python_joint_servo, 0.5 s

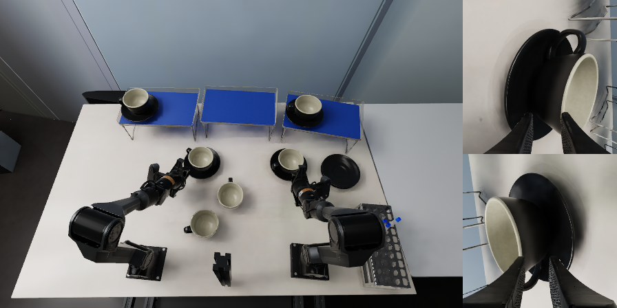R joints 13 84 -11 4 -27 87, 294 -265 82, 79 2 -61, -61 -1 -79, 21. L joints -14 86 -25 7 -19 -94, 317 164 86, 71 -37 -60, 53 -28 80, 21. Camera -129 -18 986, 50 0 -86, 0 -100 0
right.servo_j([0.229, 1.463, -0.192, 0.063, -0.477, 1.523])
right.gripper.move(0.021)
left.servo_j([-0.250, 1.494, -0.437, 0.120, -0.329, -1.633])
left.gripper.move(0.021)

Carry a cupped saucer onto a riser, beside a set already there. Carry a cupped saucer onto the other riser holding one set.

right.servo_j([0.234, 1.615, -0.195, 0.056, -0.516, 1.524])
right.gripper.move(0.022)
left.servo_j([-0.275, 1.614, -0.431, 0.079, -0.342, -1.596])
left.gripper.move(0.022)
